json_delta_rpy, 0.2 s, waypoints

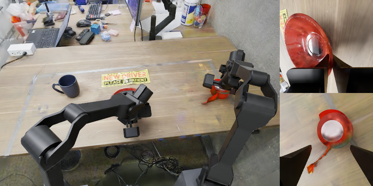R 395 -457 65, 36 -19 -91, -47 -88 0, 86. L 316 0 56, 49 -1 -87, -87 -1 -49, 3. Camera -120 15 723, 64 -9 -76, -14 -99 0

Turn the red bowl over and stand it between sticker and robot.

{"right": {"position": {"x": -0.2, "y": 0.2, "z": -0.1}}, "left": {"position": {"x": 0.0, "y": -0.2, "z": -5.8}, "rotation": {"roll": 0.2, "pitch": 0.2, "yaw": 0.1}, "grip": 0.00}}
